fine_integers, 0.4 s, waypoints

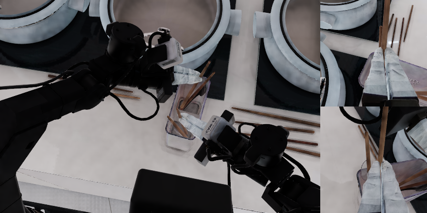R 259 7 219, 42 88 -23, 91 -40 13, 5. L 356 -2 220, 26 -91 -33, -96 -28 2, 5. Camera 58 16 884, 31 6 -95, 19 -98 0
25946,672,21941,-16935,-12249,-14530,455,35571,-188,22012,16917,-12541,11846,478

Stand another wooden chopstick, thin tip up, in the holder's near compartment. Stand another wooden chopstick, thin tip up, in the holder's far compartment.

25793,998,19740,-17109,-12500,-14410,1630,35616,-532,19535,17165,-12722,11608,1751
